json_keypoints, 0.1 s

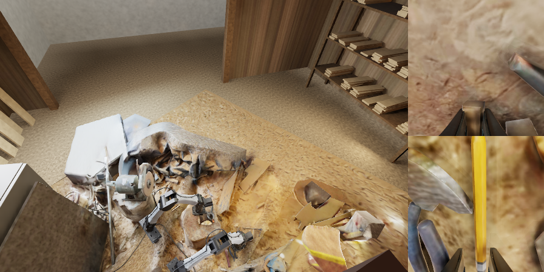R 447 -313 -131, -3 2 -100, 96 -27 -4, 20. L 355 38 22, -3 2 -100, 81 -58 -3, 15. Camera -72 -522 1662, 45 53 -72, 76 -65 0
{"right": {"points": [450.8, -314.9, -10.8, 427.7, -307.6, -129.9, 465.7, -318.1, -131.4]}, "left": {"points": [357.8, 36.0, 142.2, 368.9, 28.0, 21.7, 340.4, 48.4, 22.8]}}

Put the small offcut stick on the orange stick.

{"right": {"points": [453.9, -315.1, 72.6, 433.2, -309.3, -47.1, 471.7, -320.7, -47.6]}, "left": {"points": [356.3, 43.3, 223.0, 367.4, 35.6, 102.8, 343.8, 54.5, 103.2]}}
